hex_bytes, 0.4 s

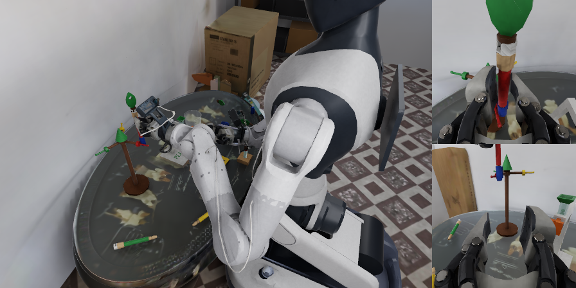R -42 708 800, -94 -26 -21, -21 1 98, 39. L -266 583 727, -86 6 51, 51 -7 86, 15. Camera 958, 0 69 72, 100 0 0

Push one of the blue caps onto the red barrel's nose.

800800800800800800AF86FE8305908638087FEFFF
